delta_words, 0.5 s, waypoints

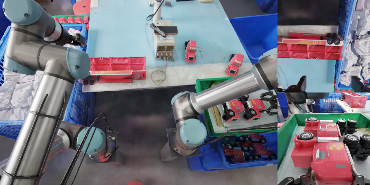R 704 888 378, -82 58 -2, -2 0 100, 68. L -298 516 511, -2 88 48, -100 0 -6, 87. Camera 930, -1 88 47, 100 1 0

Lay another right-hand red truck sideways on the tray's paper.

R left 3 down 8 tipaway 0 close 40
